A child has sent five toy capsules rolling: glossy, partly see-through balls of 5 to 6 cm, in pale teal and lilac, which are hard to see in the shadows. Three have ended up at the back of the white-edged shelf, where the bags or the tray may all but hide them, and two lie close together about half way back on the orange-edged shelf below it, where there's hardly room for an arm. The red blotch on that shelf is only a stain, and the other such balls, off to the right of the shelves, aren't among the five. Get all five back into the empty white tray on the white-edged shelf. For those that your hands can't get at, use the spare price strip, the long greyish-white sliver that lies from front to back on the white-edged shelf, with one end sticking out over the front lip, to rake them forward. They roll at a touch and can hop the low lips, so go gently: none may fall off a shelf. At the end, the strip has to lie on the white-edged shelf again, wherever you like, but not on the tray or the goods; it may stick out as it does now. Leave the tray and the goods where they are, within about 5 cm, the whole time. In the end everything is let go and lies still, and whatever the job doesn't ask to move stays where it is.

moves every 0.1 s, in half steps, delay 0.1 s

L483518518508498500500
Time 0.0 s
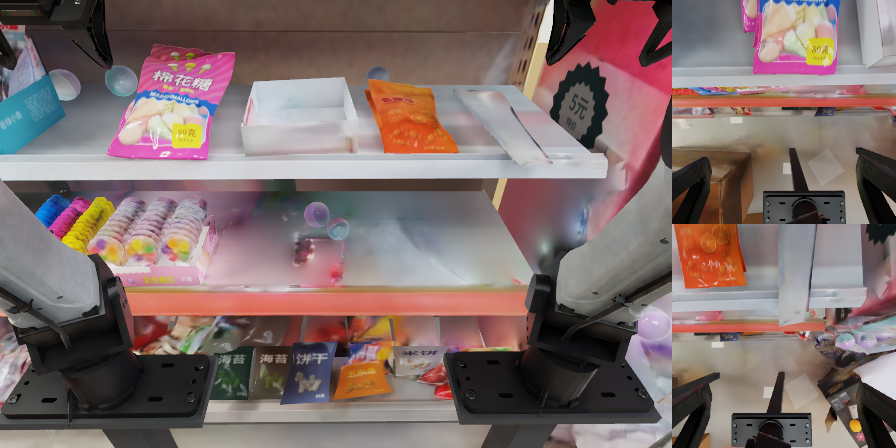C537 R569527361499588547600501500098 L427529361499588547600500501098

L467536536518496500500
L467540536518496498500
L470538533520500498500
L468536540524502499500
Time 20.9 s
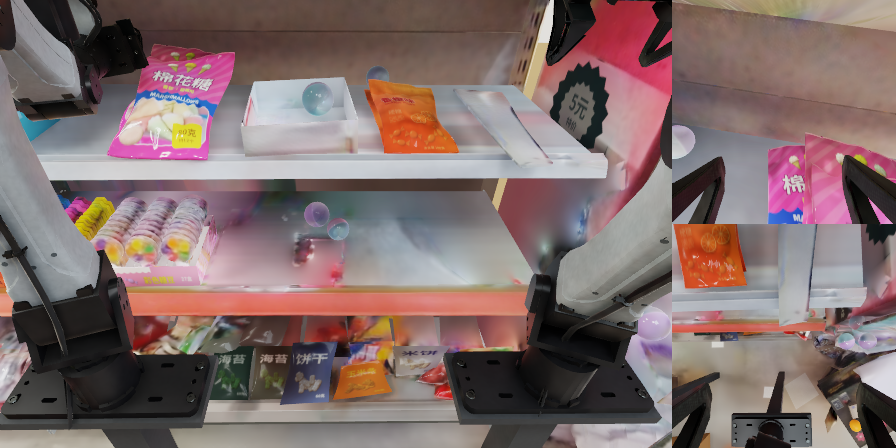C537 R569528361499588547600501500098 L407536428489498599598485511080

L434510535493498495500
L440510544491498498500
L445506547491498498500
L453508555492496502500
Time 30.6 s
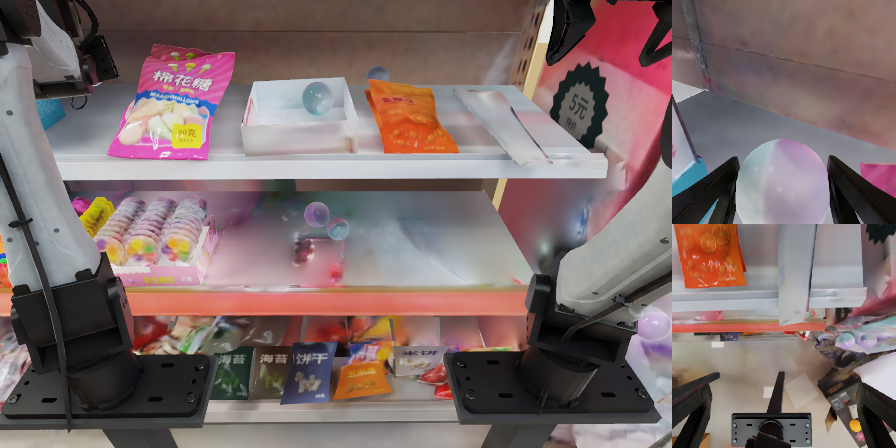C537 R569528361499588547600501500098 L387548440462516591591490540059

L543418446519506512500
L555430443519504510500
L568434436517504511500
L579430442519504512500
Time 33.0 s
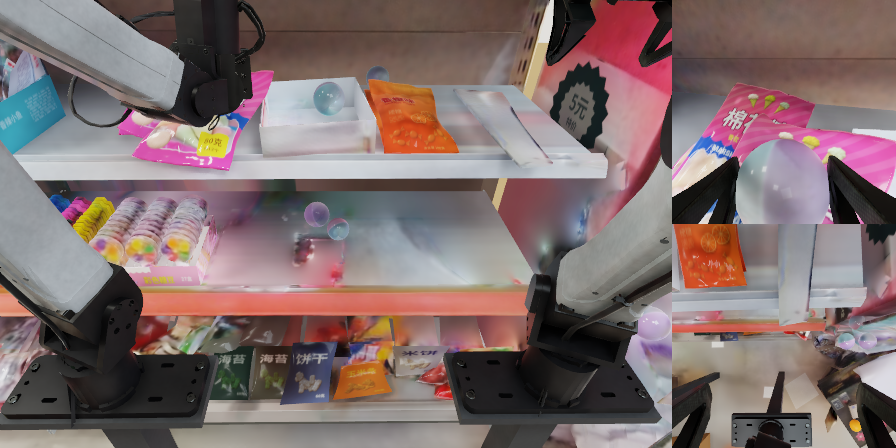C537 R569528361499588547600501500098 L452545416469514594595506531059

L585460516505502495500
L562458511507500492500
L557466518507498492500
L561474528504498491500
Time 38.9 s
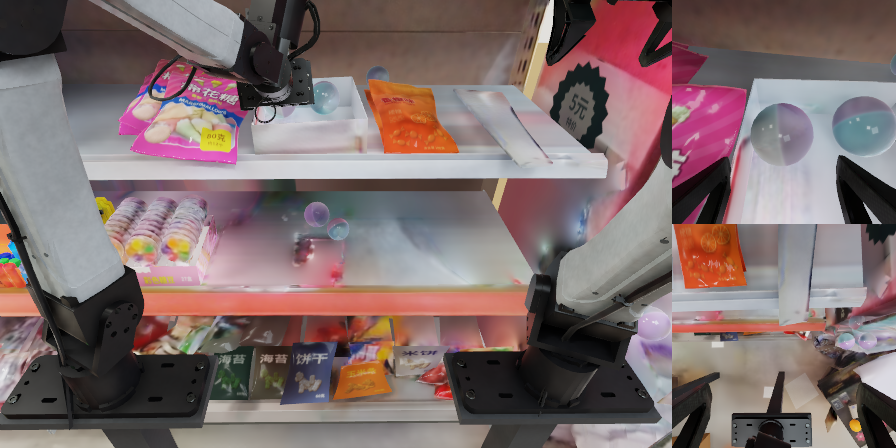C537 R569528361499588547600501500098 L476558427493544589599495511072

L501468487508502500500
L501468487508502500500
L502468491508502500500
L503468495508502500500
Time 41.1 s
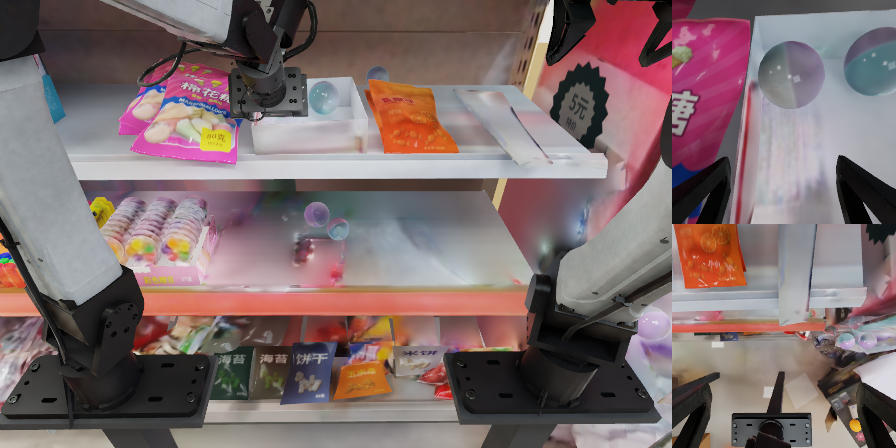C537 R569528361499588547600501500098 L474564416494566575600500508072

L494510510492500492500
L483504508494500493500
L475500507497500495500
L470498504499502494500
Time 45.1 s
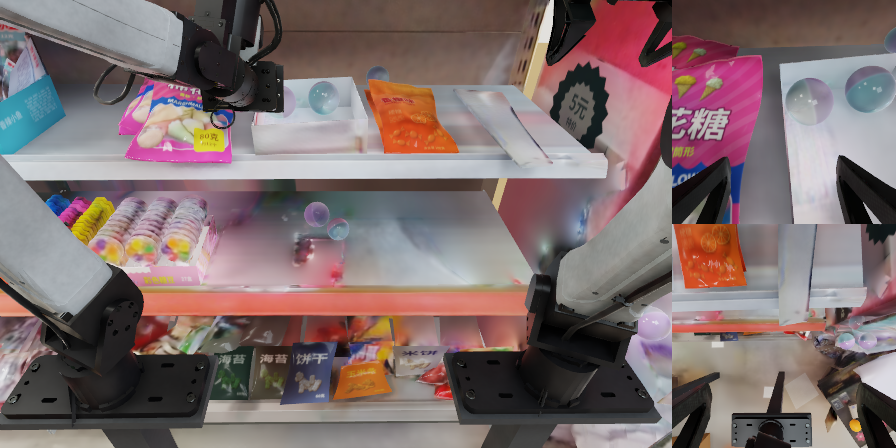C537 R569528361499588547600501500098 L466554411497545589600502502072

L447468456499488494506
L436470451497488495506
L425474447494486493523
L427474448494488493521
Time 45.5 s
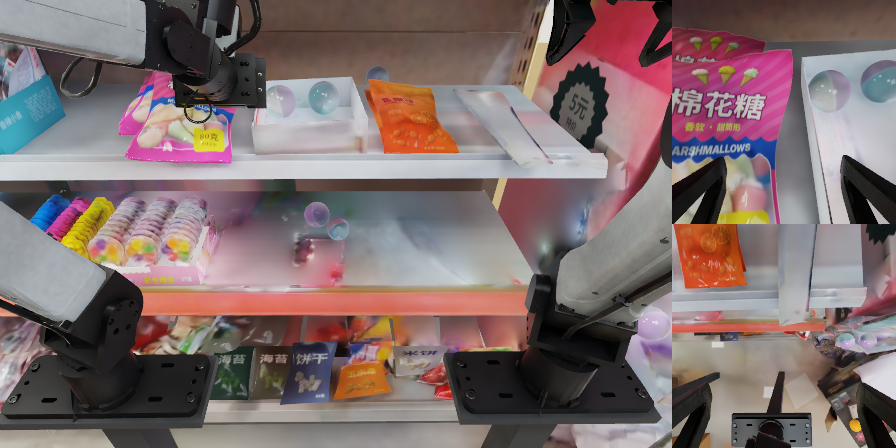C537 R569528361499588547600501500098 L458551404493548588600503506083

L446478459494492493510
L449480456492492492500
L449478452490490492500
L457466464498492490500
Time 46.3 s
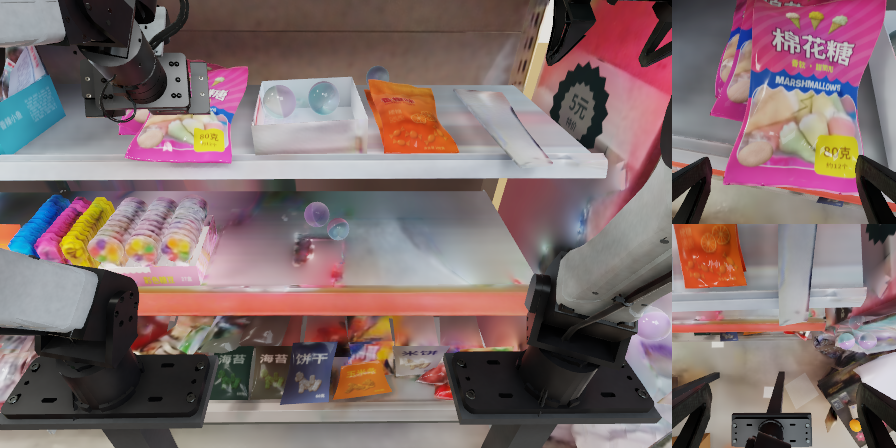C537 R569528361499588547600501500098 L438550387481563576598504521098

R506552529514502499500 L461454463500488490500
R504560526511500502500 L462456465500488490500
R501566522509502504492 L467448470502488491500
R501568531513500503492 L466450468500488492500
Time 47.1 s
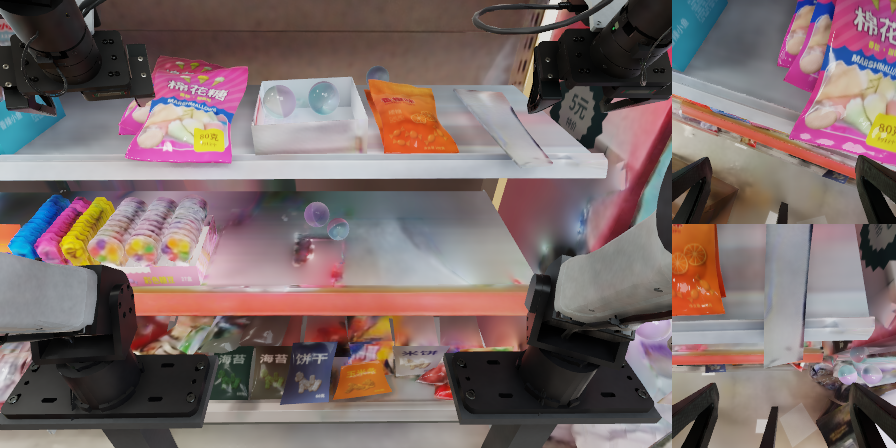C537 R573548374503577564600498498087 L423544374473573562592502538098

R497558515507500505500 L476458483499492494500
R496544511505500505500 L480462484499492494500
R498534511505500503500 L480460484501492494500
R498530509505500503500 L481458486503492495500
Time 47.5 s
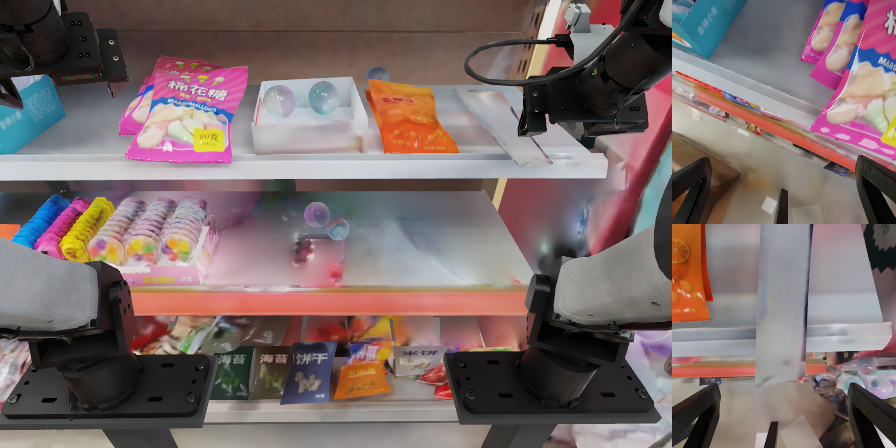C537 R574555377503575567600498498087 L419541370471577557590502544098

R497526505 L485460489503494497500
R497522503503500503500 L490464490503496497500
R497520505505500503500 L490466490503496497500
R497518505 L490468490503496497500
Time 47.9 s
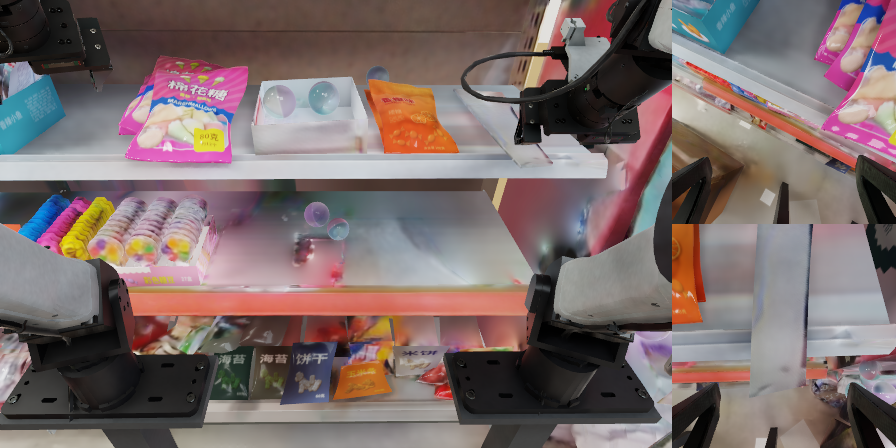C537 R574559379503573569600498498087 L416539368470579553588502548098

R497520503 L490468492503496497500
R497518503503500503500 L490468492505496497500
R496516501 L495472495506498499500
R496512499 L499474496506500499500
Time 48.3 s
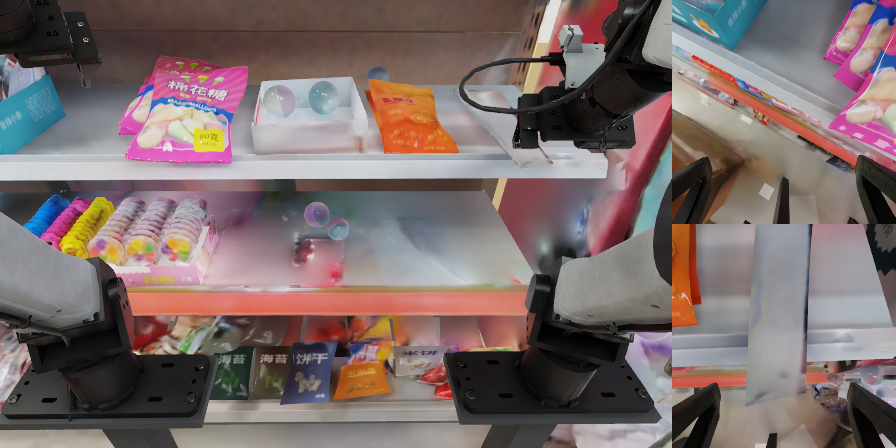C537 R574561379503572569600498498086 L414537367469580551586502550098

R496506499 L502476498506502499500
R496504499 L502476500508500500500
R496504499 L502476500508500500500
R496506499 L502476500508500500500
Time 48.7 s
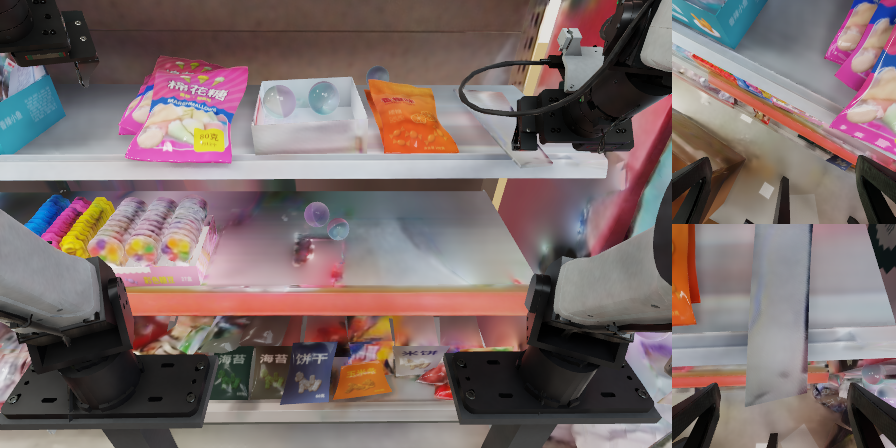C537 R574561379503572570600499497086 L414537367469580551586502550098

R496504499 L502482500
R498504498 L502490500
L500494498
L500494498
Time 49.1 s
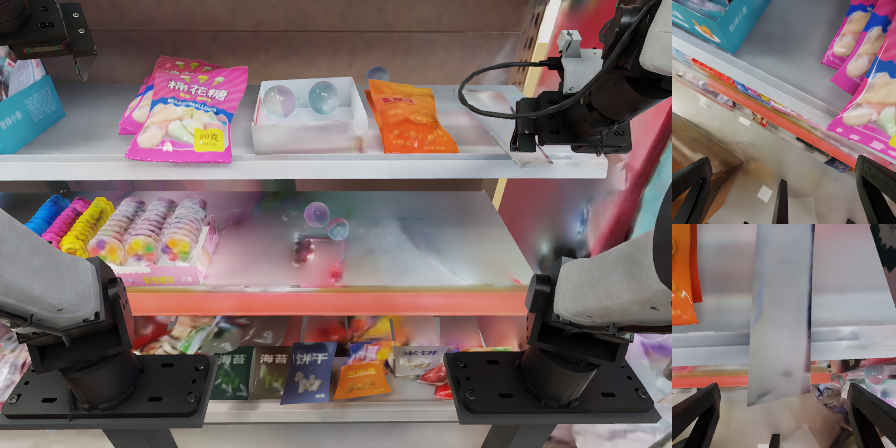C537 R574562379502572570600500498086 L414535367469580552587500550098

hold
hold
hold
R496510511498502500500
R491518524
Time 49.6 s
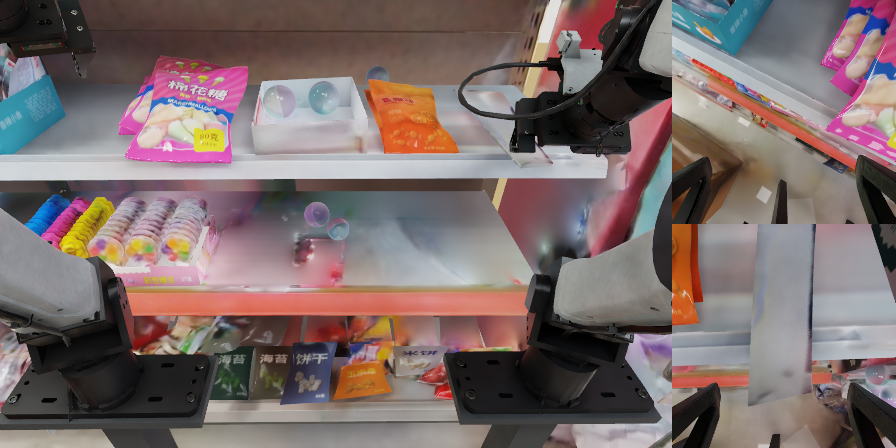C537 R574562379502571570600500498086 L414535367469579553587500550098

R492536530494504501500
R498548527492506500500
R504554520492506500500
R507552515493506497500
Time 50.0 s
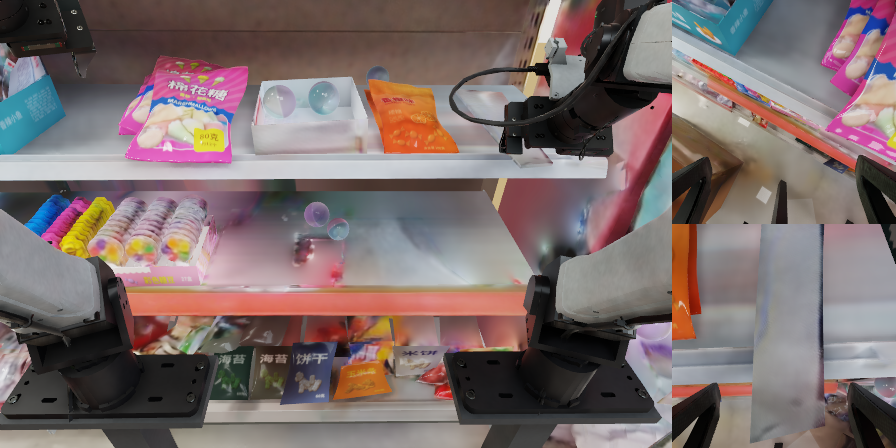C537 R573567385501571571600501497086 L414535367469579553587500550098

R506540511493504497500
R504536507493504497500
R503522505493502497460
R502514502495502497460
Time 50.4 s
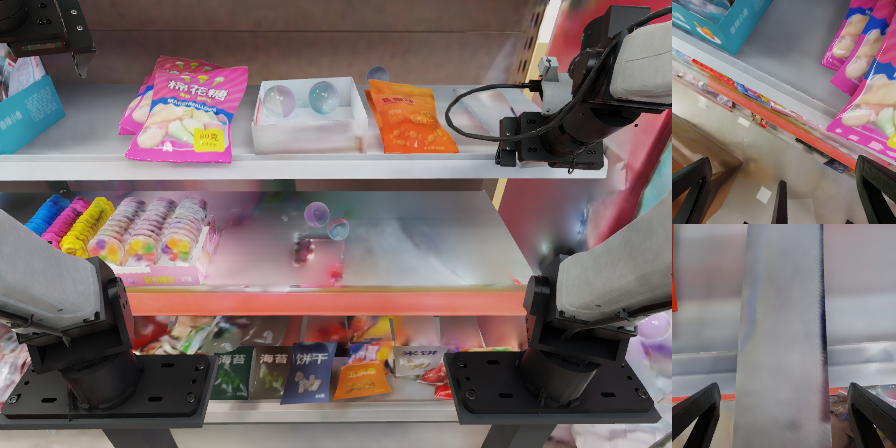C537 R573572387502571570600501496065 L414535367469579553587500550098

R502510502495502497460
R502508500495502497460
R500508500495502497460
R500508500495500497460
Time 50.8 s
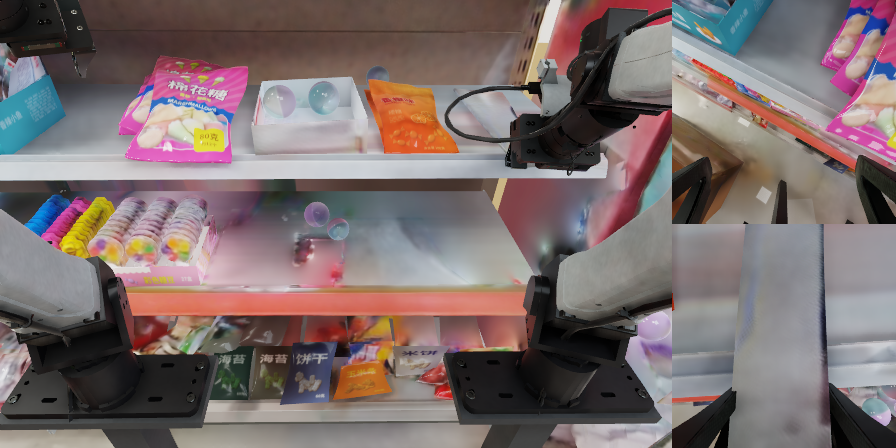C537 R573572387502572570600501496055 L414535367469579553587500550098

R499490494502498498490
R497472486508496498490
R489436478518488500490
R482404473530482498490
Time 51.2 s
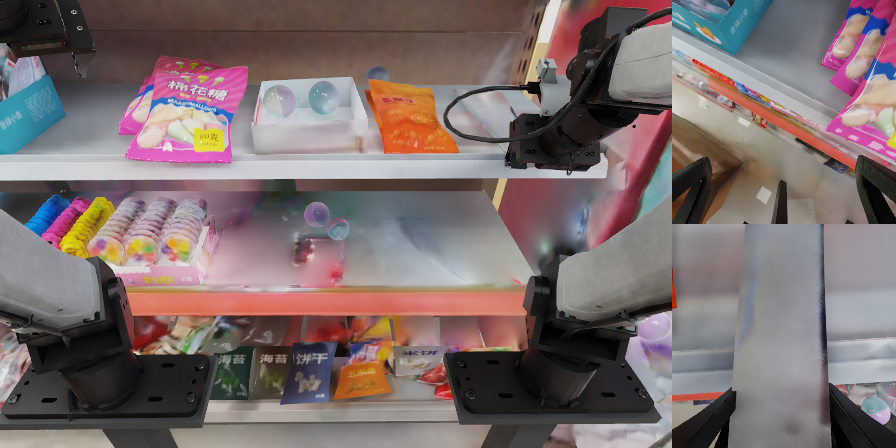C537 R573570385502571570600501496055 L414535367469579553587500550098

R465392473536470496490
R451392474536458494490
R438408477531450491490
R430418478528444488490
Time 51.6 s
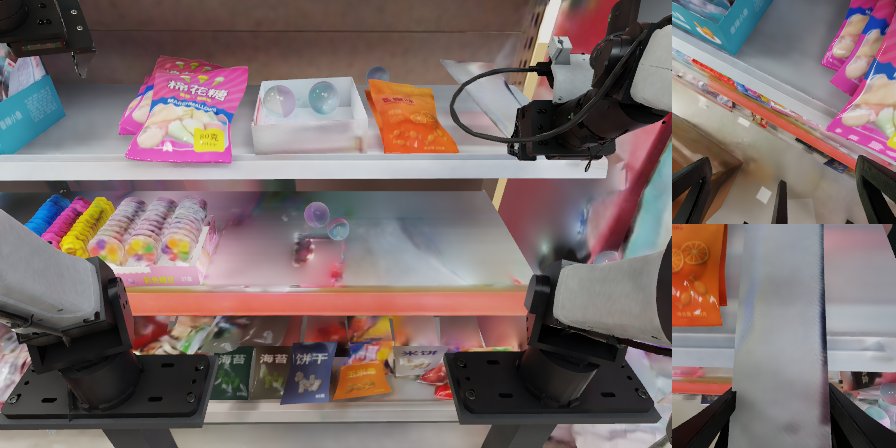C537 R567560379492563577599500510055 L414535367469579553587500550098

R425434475525442484490
R425440475525442484490
R423446474525440484490
R422450472525440484490
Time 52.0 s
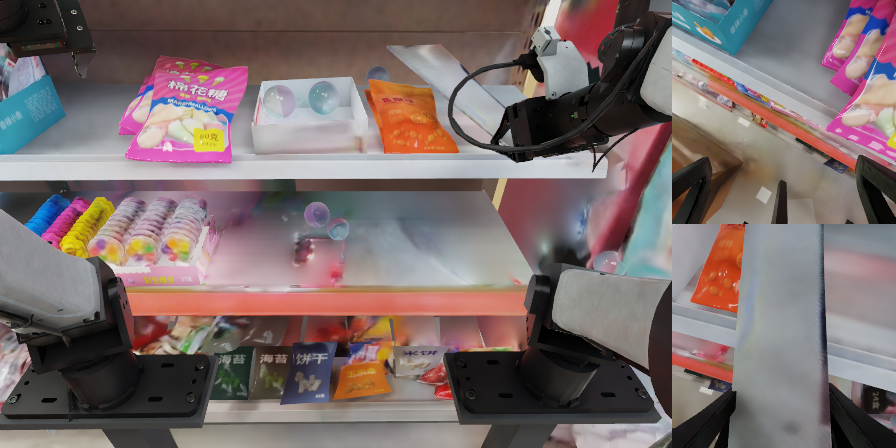C537 R558557374475560576594494535055 L414535367469579553587500550098

R424454472525440484490
R428458469525442484490
R432466468526442486490
R431470466526442486490
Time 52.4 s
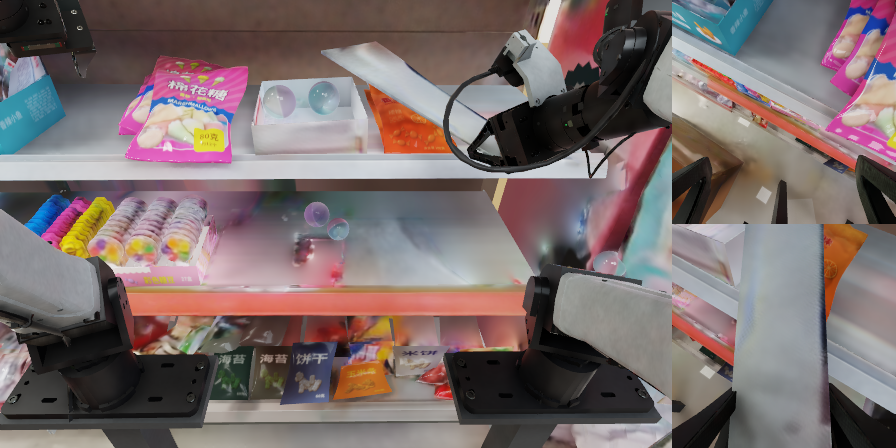C537 R548557369459558571581486558055 L414535367469579553587500550098

R433480464524442489490
R434488461522442489490
R438498460520444489490
R438506458518442490490
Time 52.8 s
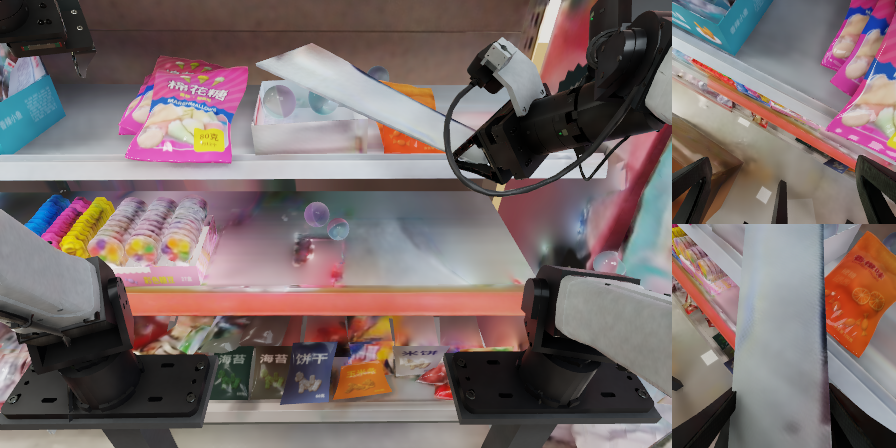C537 R540557365447556563564477573055 L414535367469579553587500550098

R442518457514444491490
R446522459515444493490
R449534462512444491490
R449540464512444491490
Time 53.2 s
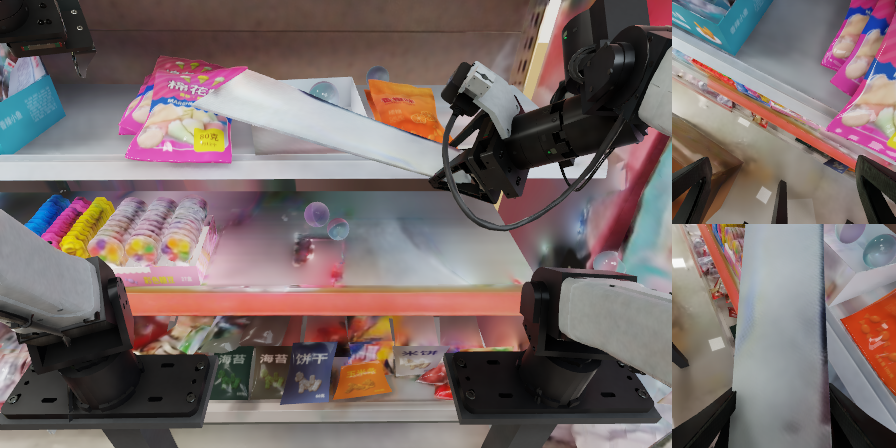C537 R532562359435558549538469587055 L414535367469579553587500550098

R452554469508448488490
R458564478508452488490
R470556484506464489490
R482562492501476487490
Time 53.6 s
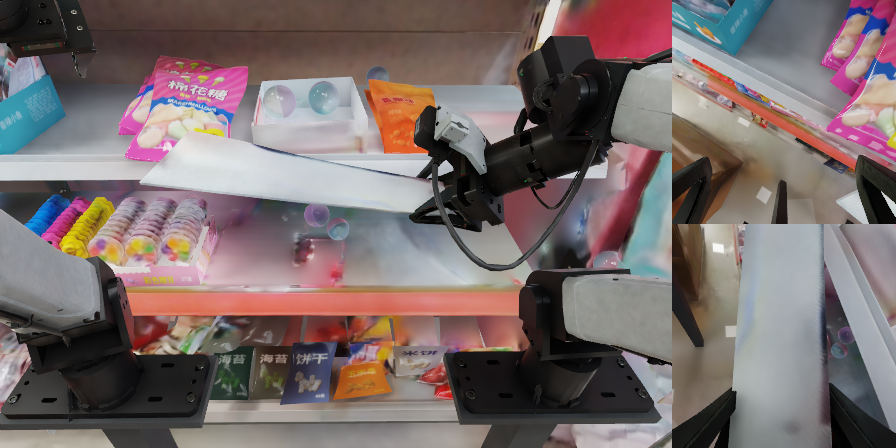C537 R526571355429562534516467593055 L414535367469579553587500550098

R486566501499482488490
R491580504495486487490
R494558499494490491490
R501556504492500493490
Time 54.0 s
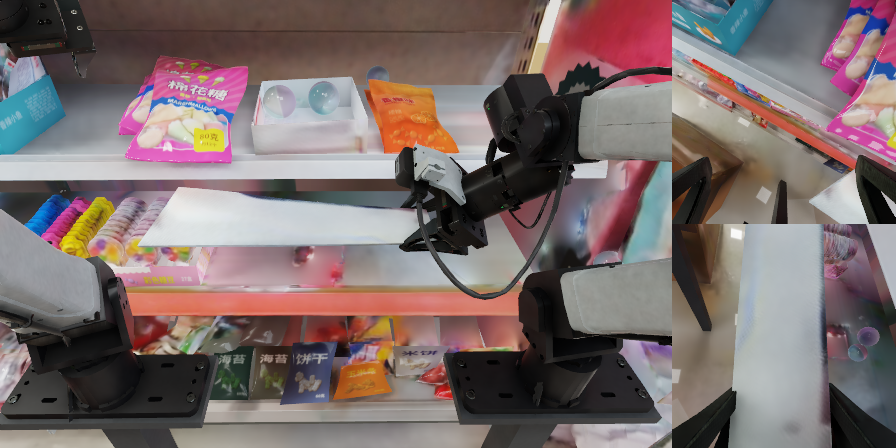C537 R524584356432568526505469595055 L414535367469579553587500550098

R501558516493506495490
R504572520489512494490
R506556507487510495490
R513554512484520500490
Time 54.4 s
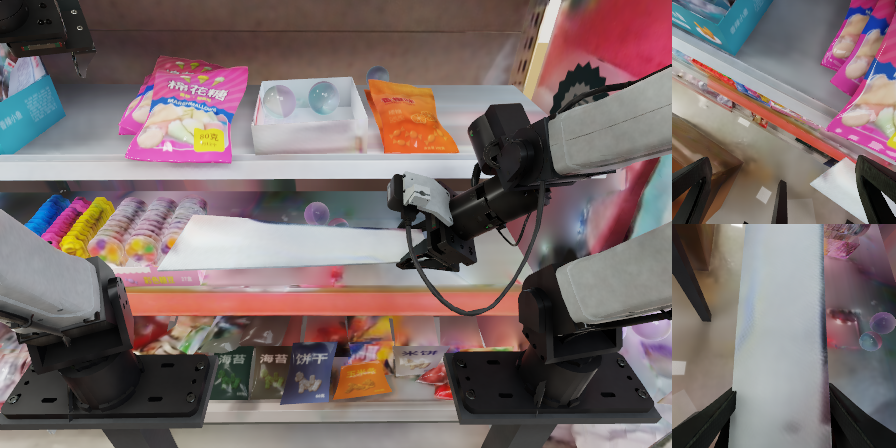C537 R524595359436572526506472596055 L414535367469579553587500550098

R516552527488528503490
R519554522484530503490
R527556523481536506490
R532554532483542508490
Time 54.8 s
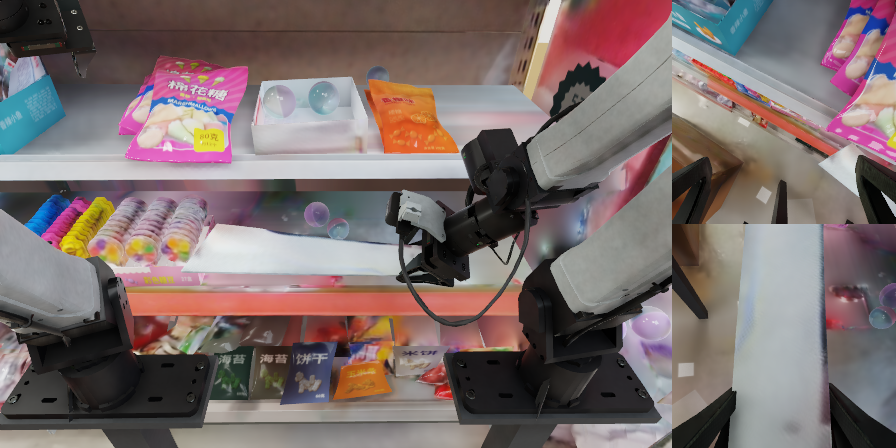C537 R526604363440574530517476595055 L414535367469579553587500550098

R534556535482548512490
R537554531481550514490
R539550530481550516490
R539546530483550516490
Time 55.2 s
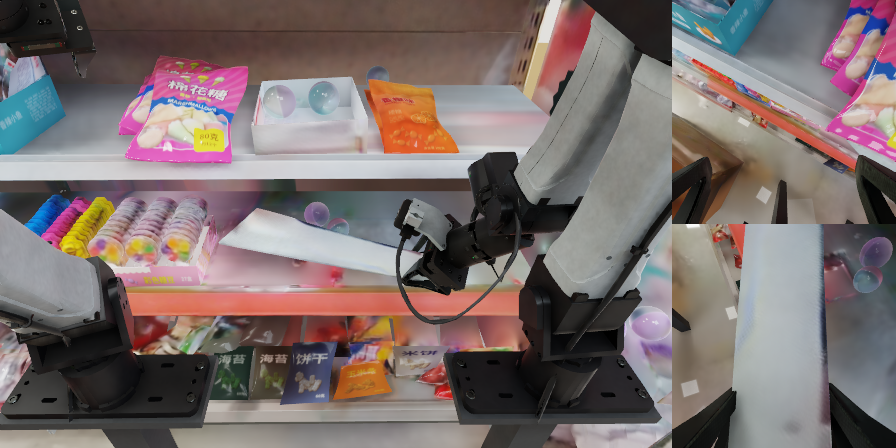C537 R532614371446573542543481588055 L414535367469579553587500550098

R540542532485550518490
R540540534488550519490
R541536540490550521490
R540532544493550522490
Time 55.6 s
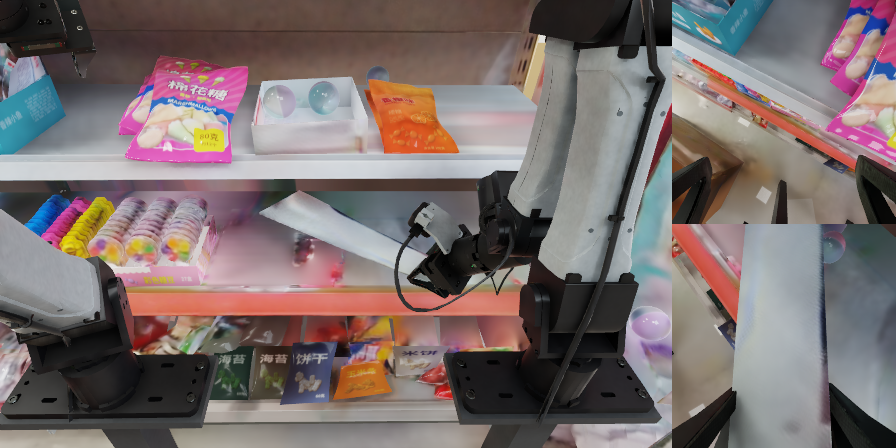C537 R538620378452570552563486577055 L414535367469579553587500550098

R530520532494536518490
R528516535496534517490
R528508545501532516490
R529510549501532514490
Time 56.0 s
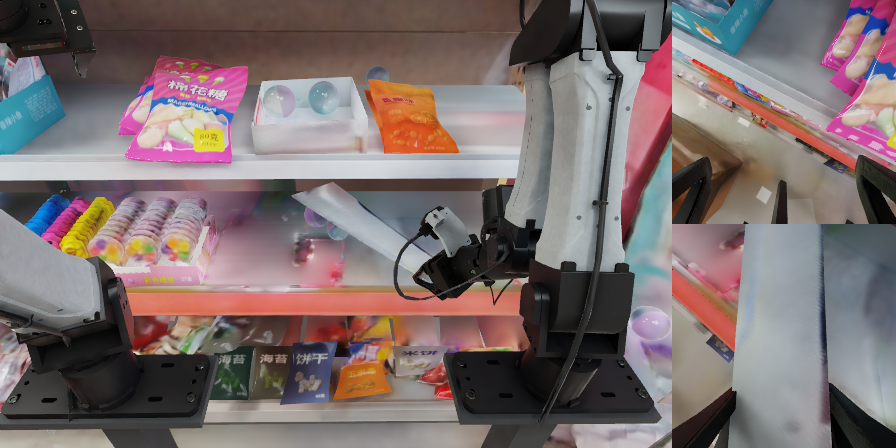C537 R542624382457568560577493563055 L414535367469579553587500550098

R522508536501522512490
R520504535504520509490
R519502533504518509490
R519502533504518509490
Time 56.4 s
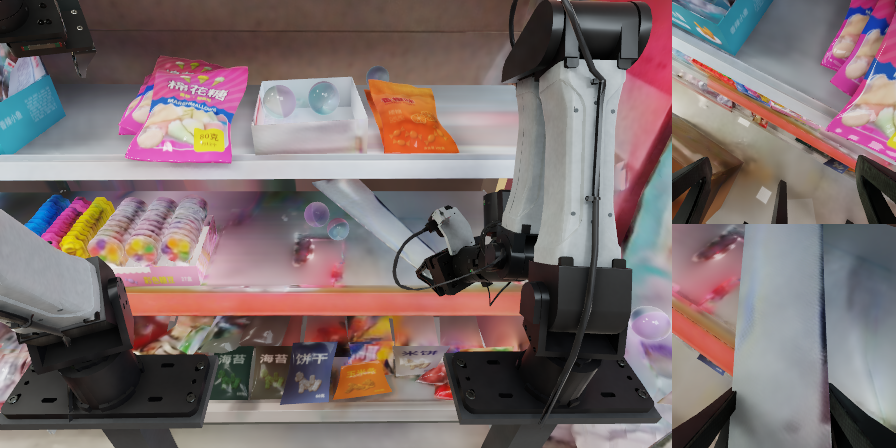C537 R545626385461566564584497554055 L414535367469579553587500550098

R519502533504516507490
R517502533506516507490
R519500531506514507490
R519502529506514507490
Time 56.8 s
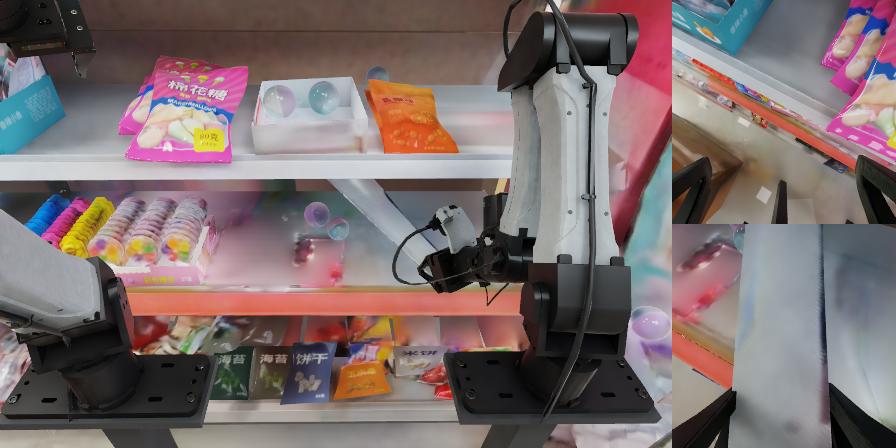C537 R546627388464564568588499548055 L414535367469579553587500550098

R515498523505510505490
R511498520505508503490
R510496518504504501490
R508496517
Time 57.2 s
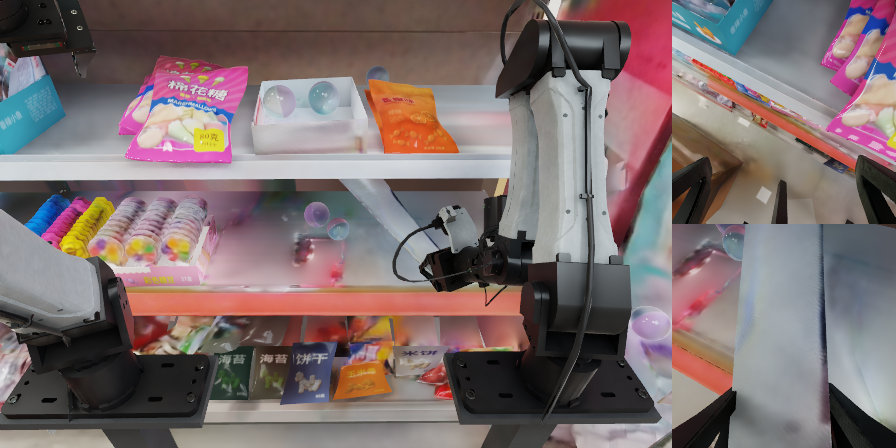C537 R547628389466563569590500544055 L414535367469579553587500550098

R508496517
R508496517
R507496513
R501498506
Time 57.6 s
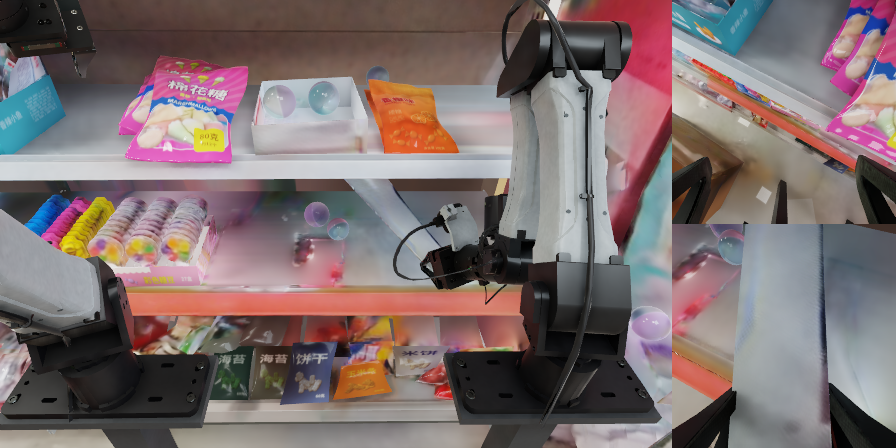C537 R548627391467562571590500543055 L414535367469579553587500550098

hold
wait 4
R490520508494498499490
R481542518487498497490
R479556527484500493490
